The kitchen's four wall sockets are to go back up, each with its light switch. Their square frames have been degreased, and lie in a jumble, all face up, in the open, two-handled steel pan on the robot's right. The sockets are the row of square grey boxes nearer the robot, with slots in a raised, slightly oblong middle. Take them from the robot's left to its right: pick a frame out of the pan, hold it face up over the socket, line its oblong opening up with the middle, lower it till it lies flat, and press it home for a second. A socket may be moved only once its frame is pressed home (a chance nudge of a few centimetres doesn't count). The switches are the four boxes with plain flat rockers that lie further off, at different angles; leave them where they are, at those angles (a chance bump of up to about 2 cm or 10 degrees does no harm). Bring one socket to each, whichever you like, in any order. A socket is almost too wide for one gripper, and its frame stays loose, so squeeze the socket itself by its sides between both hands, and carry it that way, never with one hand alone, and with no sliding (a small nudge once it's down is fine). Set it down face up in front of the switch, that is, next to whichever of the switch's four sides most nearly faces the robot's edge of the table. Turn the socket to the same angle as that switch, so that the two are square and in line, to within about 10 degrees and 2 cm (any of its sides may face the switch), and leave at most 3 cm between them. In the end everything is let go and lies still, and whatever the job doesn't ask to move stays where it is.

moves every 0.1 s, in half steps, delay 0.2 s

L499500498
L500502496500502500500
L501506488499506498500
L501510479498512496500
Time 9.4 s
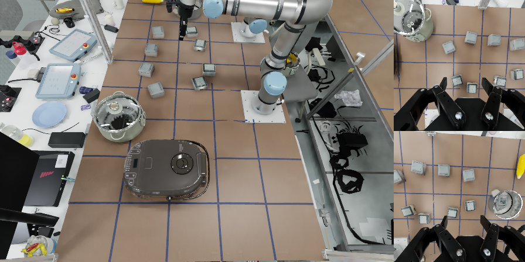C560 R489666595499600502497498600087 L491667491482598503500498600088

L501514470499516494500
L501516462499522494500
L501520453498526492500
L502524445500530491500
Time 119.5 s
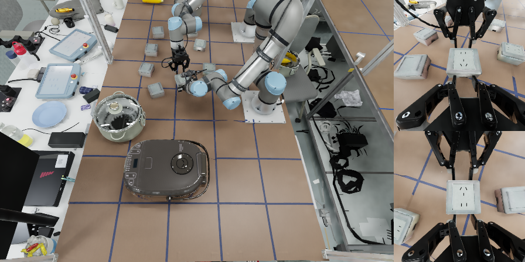C560 R488738492508597476405500468043 L497739469478571567595500532044

R461514488500494500500 L458510496
R463512489 L462510496
R463512489 L462510496500496500500
R463514489 L462512496
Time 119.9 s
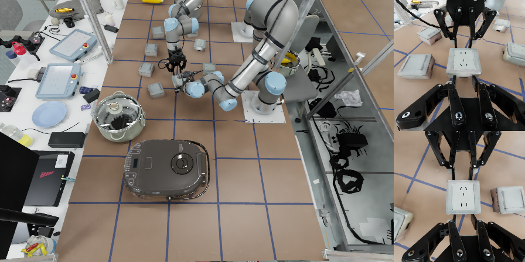C560 R483740491508597476406500467043 L492741468477571566594500534044

R463514487499496498500 L461512497500496500500
R465514488 L463510498
R466514490 L465512497
R471514490497496499500 L468512498503496501500
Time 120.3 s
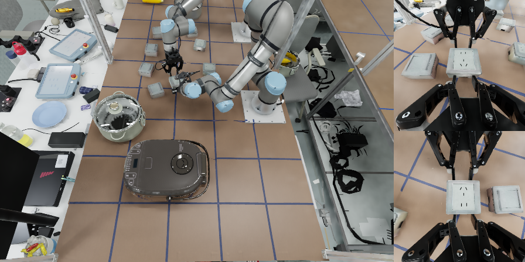C560 R478741491509597476406500465043 L488742468476571566594500535044

R473516491 L470512497
R475516490 L472512498
R478516491 L475512499
R480514492 L477510498
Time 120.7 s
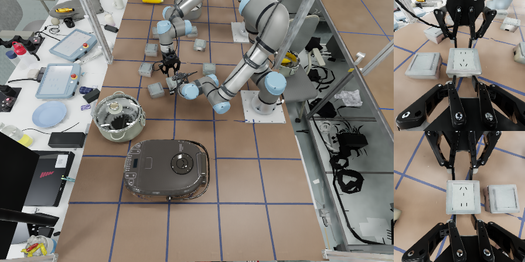C560 R474742490509597476407500464043 L484743467475571566593500536044

R486514494 L480512501
R488516495 L484514499
R492516493 L487514500
R495516494 L489514501
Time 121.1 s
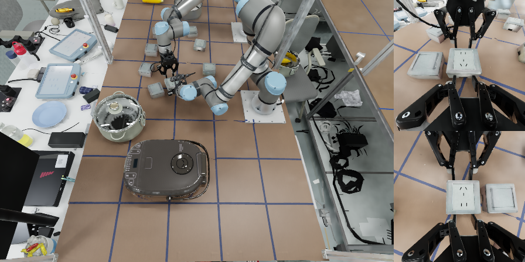C560 R472744489509597476407500464043 L481745467474571566593500537044

R495516494 L489512501
R495514494 L491512500
R496514495 L491510500
R497514495 L492510502
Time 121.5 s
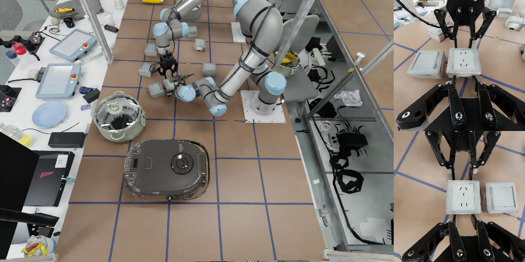C560 R470745489509597476407500464043 L480747466474571566593500537044

R497512495 L494508501
R497512495 L494508501
R497510495 L494508501
R497510495 L494508501
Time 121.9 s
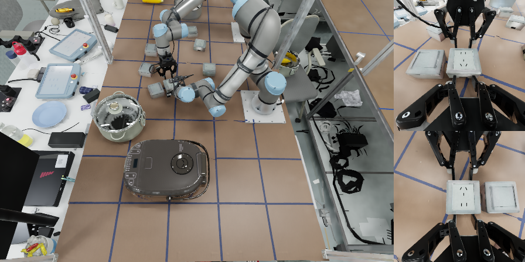C560 R470747489509597476407500464043 L479748466474571566593500537044

R497510495 L494508501
R500508496 L494506501
R500508496 L496506502
R502508495 L496506502
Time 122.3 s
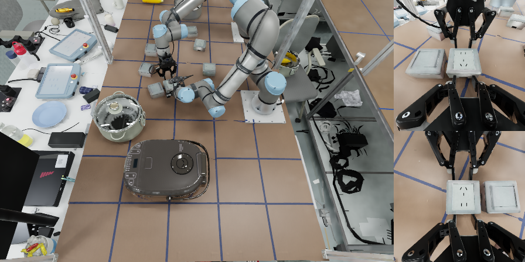C560 R469748489509597476407500464043 L479749466474571566593500537044

R502510495 L496506502
R502510495 L498508501
R502510495 L498508501
R503510496 L499506503
